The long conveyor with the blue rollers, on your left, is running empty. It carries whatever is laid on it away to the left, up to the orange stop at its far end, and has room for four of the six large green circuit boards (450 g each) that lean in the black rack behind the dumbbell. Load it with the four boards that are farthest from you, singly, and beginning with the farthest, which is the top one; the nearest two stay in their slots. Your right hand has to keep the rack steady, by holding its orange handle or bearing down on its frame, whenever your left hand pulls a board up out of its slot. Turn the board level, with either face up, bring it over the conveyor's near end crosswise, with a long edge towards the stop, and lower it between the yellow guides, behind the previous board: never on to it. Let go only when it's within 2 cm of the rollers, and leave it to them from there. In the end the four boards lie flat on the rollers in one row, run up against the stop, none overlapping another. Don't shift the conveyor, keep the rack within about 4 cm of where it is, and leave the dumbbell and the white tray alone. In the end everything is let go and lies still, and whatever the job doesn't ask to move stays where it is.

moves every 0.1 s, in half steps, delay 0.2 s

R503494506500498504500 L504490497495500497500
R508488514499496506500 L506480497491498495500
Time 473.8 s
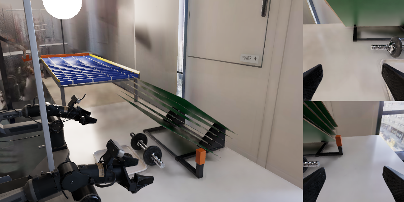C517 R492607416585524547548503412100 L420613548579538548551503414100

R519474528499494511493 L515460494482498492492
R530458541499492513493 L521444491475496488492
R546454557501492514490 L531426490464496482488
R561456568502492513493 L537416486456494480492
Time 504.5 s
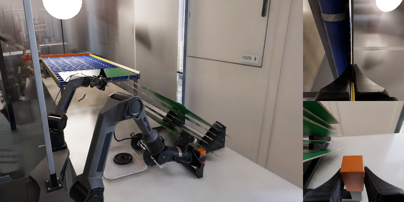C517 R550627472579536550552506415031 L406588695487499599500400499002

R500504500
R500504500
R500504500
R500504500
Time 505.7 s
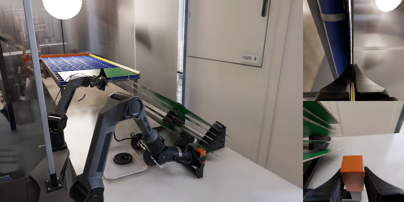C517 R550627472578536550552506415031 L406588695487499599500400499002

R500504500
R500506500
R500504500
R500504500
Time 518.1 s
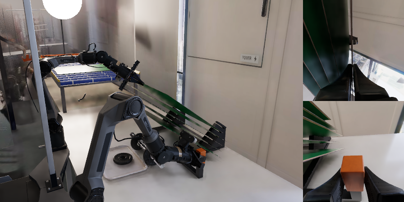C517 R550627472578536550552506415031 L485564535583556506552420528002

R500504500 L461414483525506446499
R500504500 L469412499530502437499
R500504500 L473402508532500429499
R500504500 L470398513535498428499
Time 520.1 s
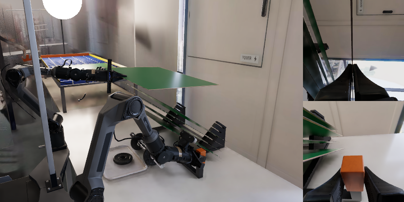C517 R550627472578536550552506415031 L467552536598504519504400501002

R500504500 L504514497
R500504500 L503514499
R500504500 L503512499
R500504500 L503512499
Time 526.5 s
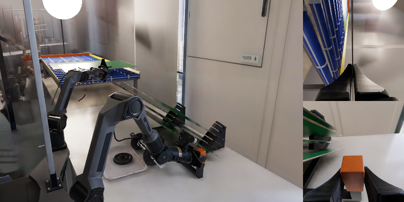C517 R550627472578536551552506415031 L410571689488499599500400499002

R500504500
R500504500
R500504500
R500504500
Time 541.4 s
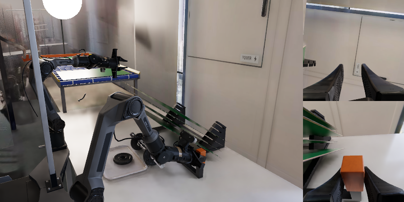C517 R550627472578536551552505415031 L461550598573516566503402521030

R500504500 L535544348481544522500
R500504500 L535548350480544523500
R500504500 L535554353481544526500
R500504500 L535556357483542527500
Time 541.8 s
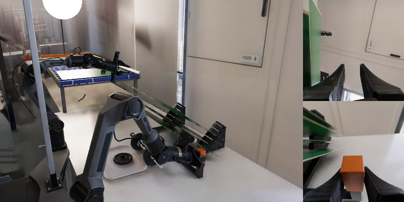C517 R550627472578536551552505415031 L467554571585529543518406527026

R500504500 L535552371486538526500
R500504500 L536542385487534523500
R500504500 L536532410492526518500
R500504500 L535532428493520517500
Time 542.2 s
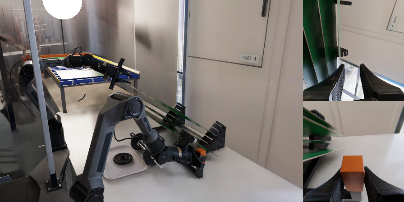C517 R550627472578536551552505415031 L472563547588544518538412530026

R500504500 L529528452495514513500
R500504500 L526522466496510511500
R500504500 L518514485498506508500
R500504500 L515510494
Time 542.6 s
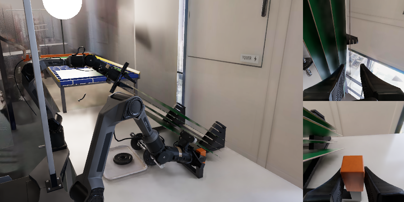C517 R550627472578536551552505415031 L476567534585552506548417528026

R500504500 L511506501
R500504500 L510506503
R500504500 L510506503
R500504500 L510506503
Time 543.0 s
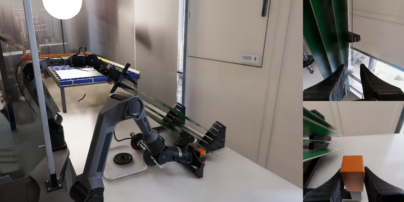C517 R550627472578536551552505415031 L477567533585553504550418528026

R500504500 L508506502
R500504500 L504504500
R500504500 L502500501
R500504500
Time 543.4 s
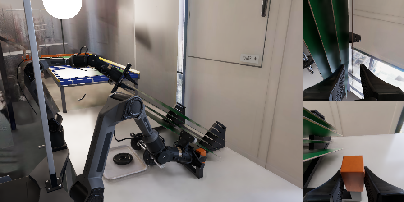C517 R550627472578536551552505415031 L478568533584554504551419528026

R500504500
R500504500
R500504500
R500504500
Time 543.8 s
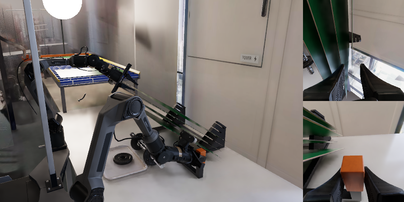C517 R550627472578536551552505415031 L478568533584554504551419528026

R500504500
R500504500
R500504500
R500504500
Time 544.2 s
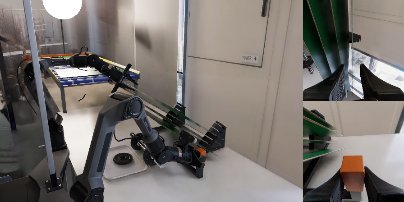C517 R550627472578536551552505415031 L478568533584554504551419528026

R500504500
R500504500
R500504500
R500504500 L509508505
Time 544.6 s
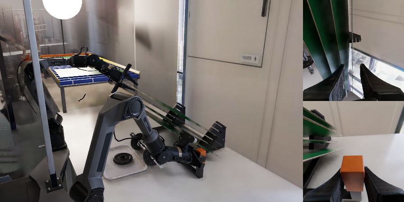C517 R550627472578536551552505415031 L478568533584554504551419528026

R500504500 L519516511
R500504500 L536526518501500498494
R500504500 L547530523499498497494
R500504500 L551530528497498496492
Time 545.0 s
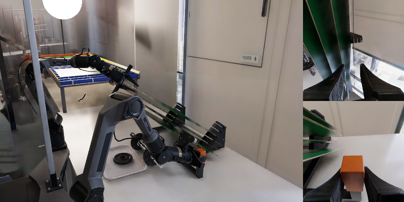C517 R550627472578536551552505415031 L480570533583555504553419526024

R500504500 L550530530497496496495
R500504500 L545522527498498495493
R500504500 L539516524498496495495
R498504499 L532512520498498495500
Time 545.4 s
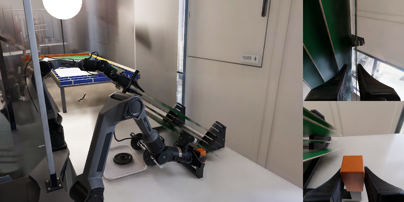C517 R550627472578536551552505415031 L488578537583556504553419525014

R500504500 L527512517497496496500
R500504500 L517504511497496496489
R500504500 L510500508496496495489
R500504500 L503502504
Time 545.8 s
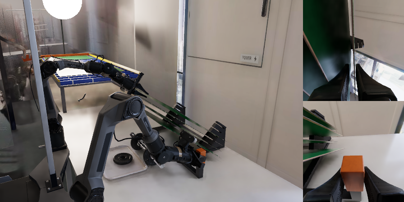C517 R550627472578536551552505415031 L493579540584555504552418525003

R500504500 L503504504
R500504500 L503504504
R500504500 L501504503
R500504500 L501504503
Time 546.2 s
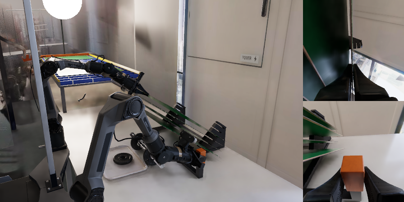C517 R550627472578536551552505415031 L493579540584554504551418527002

R500504500 L501504503
R500504500 L501502503
R500504500 L501504503
R500504500 L501504503
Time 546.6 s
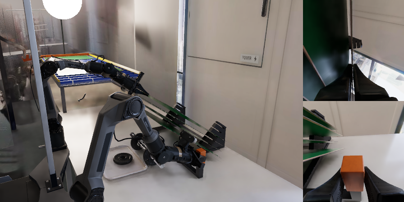C517 R550627472578536551552505415031 L493579540584554504551418527002

R500504500 L501504503
R500504500 L501502503
R500504500 L503502504
R500504500 L503502504
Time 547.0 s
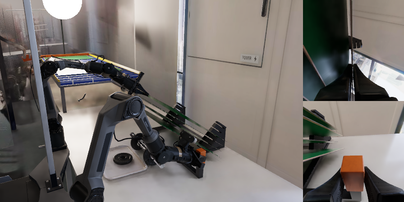C517 R550627472578536551552505415031 L493579540584554504551418527002

R500504500 L501502503
R500504500 L501502503
R500504500 L501502503
R500504500 L501502503
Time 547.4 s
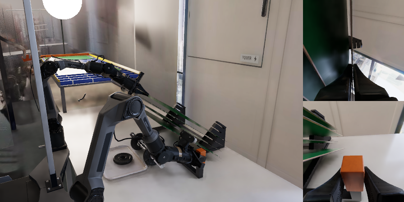C517 R550627472578536551552505415031 L493579540584554504551418527002

R500504500 L504494505
R500504500 L508484507
R500504500 L497472501
R500504500 L487462495
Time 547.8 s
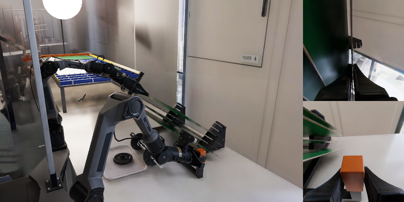C517 R550627472578536551552505415031 L493579540584554504551418527002

R500504500 L473456487502500496499
R500504500 L460446481
R500504500 L446436470
R500504500 L434426462
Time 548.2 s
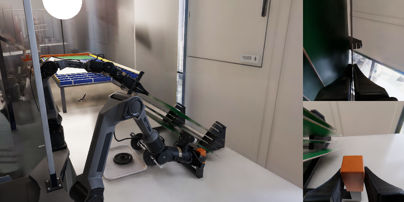C517 R550627472578536551552505415031 L492578540583555504552419527002

R500504500 L422416455
R500504500 L414410448
R500504500 L417412452506502485499
R500504500 L425416459508502477499
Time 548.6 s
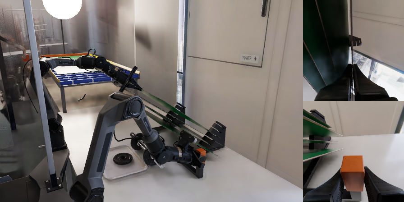C517 R550627472578536551552505415031 L483571536583555505552419527002

R500504500 L443422475517502461499
R500504500 L460412494525502446499
R500504500 L468410508530500437499
R498504499 L472400517534496430499
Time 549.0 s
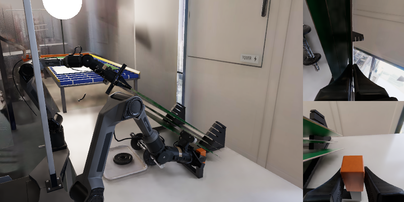C517 R550627472578536551553505415031 L471568530584554504551418526002

R500504500 L470396522534494430499
R500504500 L466396525533490431499
R498504499 L465398526530490437499
R500504500 L466400525527488442499
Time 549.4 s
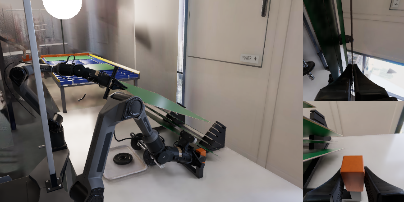C517 R550627472578536551553505415031 L466569533594533512532406514002

R500504500 L470400518523490449499
R500504500 L473402515521492454499
R500504500 L479402509517494461499
L484402505515496465499
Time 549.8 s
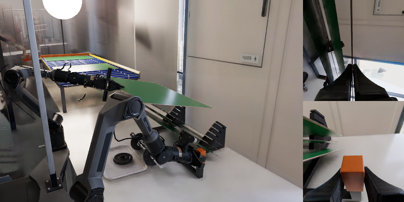C517 R550627472578536551553505415031 L463569536596522518520402508002

R500504500 L487404502514498467499
R500504500 L487406502513498468499
R500504500 L487406502511498467499
R500504500 L488404500511498467499
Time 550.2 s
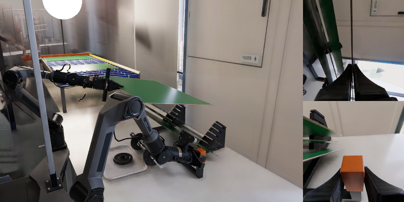C517 R550627472578536551553505415031 L462568536596519519518402507002

R500504500 L492414502511498472499
R500504500 L495432502510498478499
R500504500 L497458501506498485499
R500504500 L500486500
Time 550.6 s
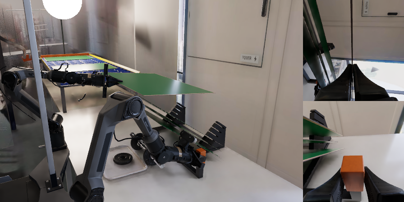C517 R550627472578536551553505415031 L462560536598509520508400504002

R500504500 L502504501
R500504500 L501512498
R500504500 L502512496
R500504500 L501510498
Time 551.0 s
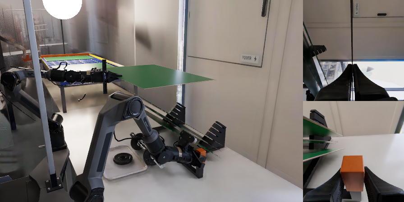C517 R550627472578536551553505415031 L461555537598502521502400500002

R500504500 L501510498
R500504500 L502508501
L502506501
L502506501
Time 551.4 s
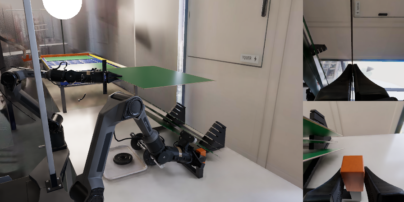C517 R550627472578536551553505415031 L461555537598503520503400502002

R500504500 L500504500
hold
R500504500
R500504500
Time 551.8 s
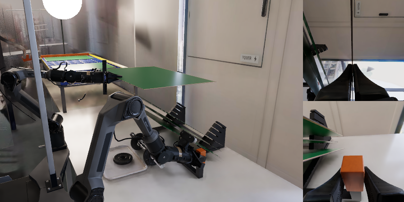C517 R550627472578536551553505415031 L461556536598504520503400502002

R500504500
R500504500
R500504500
hold
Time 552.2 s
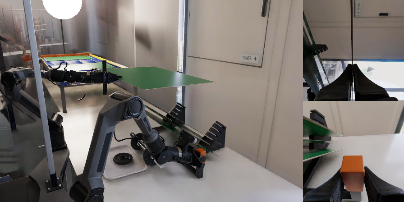C517 R550627472578536551553505415031 L461556537598504520503400502002

R500504500
R500504500
R500504500
R500504500
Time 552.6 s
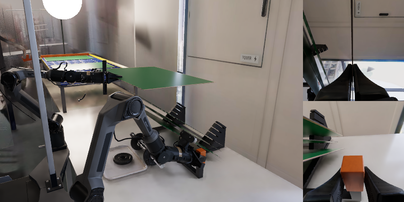C517 R550627472578536551553505415031 L461556537598504520503400502002

R500504500
R498504499 L505498516500496500499
R500504500 L508496532500490500499
L511492559500480500499
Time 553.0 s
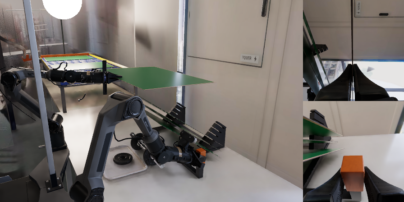C517 R550627472578536551553505415031 L461556537598504520503400502002

R500504500 L512484582501472498499
R500504500 L512476611503464495499
R500504500 L509470633504456493499
R500504500 L504468655504452493499
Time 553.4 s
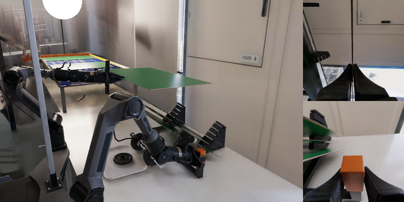C517 R550627472578536551553505415031 L463558545595507530506400503002

R498504499 L496466665504448493499
R498504499 L486470670504448493499
R500504500 L480474669506448494499
R500504500 L470478671505450496499
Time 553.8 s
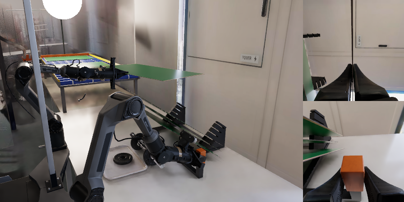C517 R550627472578536551553505415031 L465556570585505553504400504002

R500504500 L465480668505452496499
R500504500 L455484665505454496499
R500504500 L450486662504454497499
R500504500 L443490658504456497499
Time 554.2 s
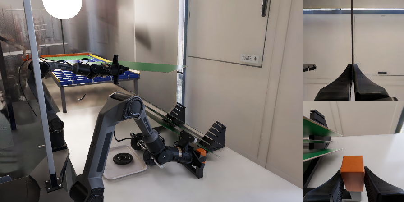C517 R550627472578536551553505415031 L461555601564504577502400504002

R498504499 L439492656505456498499
L431494654505458498499
R500504500 L426496651505458498499
L418500644504460500499
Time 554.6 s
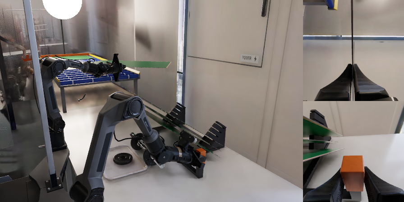C517 R550627472578536551553505415031 L453556628543503590500400503002

R500504500 L416504641504460500499
R500504500 L411508636504462500499
R500504500 L406510633504464500499
L403514627504466500499
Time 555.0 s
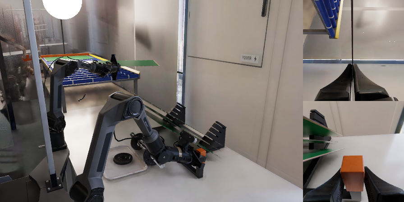C517 R550627472578536551553505415031 L440560653521502598499400502002

L399516622505468503499
L404516607505472503499
L409516594505474503499
R500504500 L425510575504480502499
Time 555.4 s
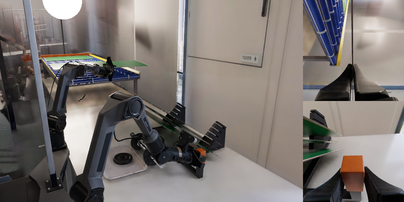C517 R550627472578536551553505415031 L426566672502501600499400502002

R500504500 L438504559504486502499
R500504500 L457494540504492502499
L474486527505498503499
L491480513504502505499
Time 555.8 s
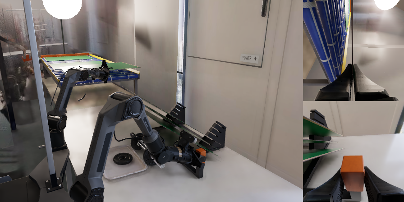C517 R550627472578536551553505415031 L412573685487501599498400501002

R500504500 L502474505504506505499
R500504500 L508472502504506505499
R500504500 L507472499503508504499
R500504500 L507474499503508504499
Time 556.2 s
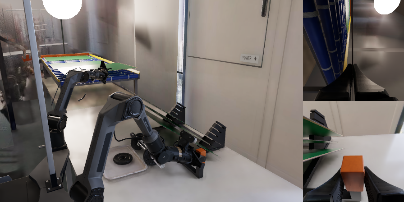C517 R550627472578536551553505415031 L409574688484501599498400501002

R500504500 L507474499503508504499
L507476499503506504499
R500504500 L508476498504506502499
R500504500 L506478497
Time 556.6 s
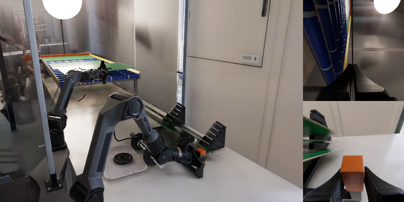C517 R550627472578536551553505415031 L409574688485501599498400501002

L502484496
R498504499 L498492499
R500504500
R500504500 L497506501
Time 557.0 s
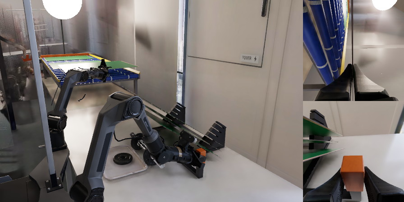C517 R550627472578536551553505415031 L410571688488499599500400499002

R500504500 L499506502
R500504500 L500506500
R500504500 L500506500
R500504500 L502506501
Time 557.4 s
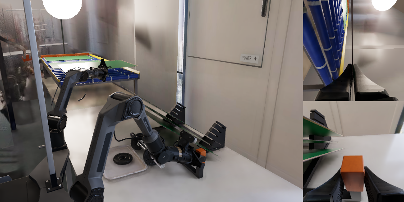C517 R550627472578536551553505415031 L410570688487499599499400499002

R500504500 L500506500
R500504500 L500504500
R500504500 L500504500
R500504500 L500504500
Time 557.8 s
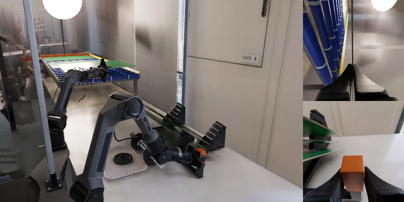C517 R550627472578536551553505415031 L410570688487499599499400499002

R500504500 L502504501
hold
R500504500 L500504500
R498504499
